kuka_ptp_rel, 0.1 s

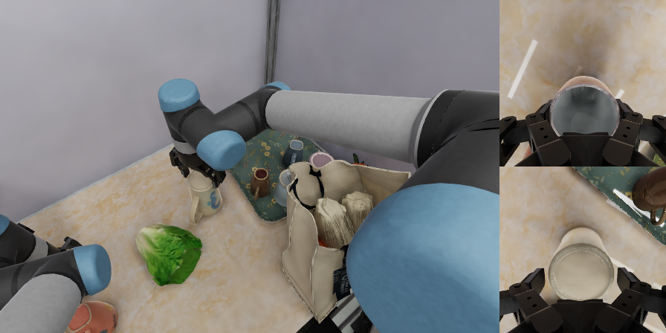R joints -176 -73 102 -118 -90 63, 558 -133 141, 0 0 -100, -86 -51 0, 85. L joints -199 -72 112 -130 -90 -50, 548 251 70, 0 0 -100, 51 -86 0, 66. Camera 150 1 757, 48 -35 -81, -60 -80 0

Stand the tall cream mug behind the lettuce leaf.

R: PTP_REL {A1 0.01, A2 0.31, A3 0.31, A4 -0.62, A5 0.00, A6 0.01}
R: GRIP(84.7)
L: GRIP(26.3)
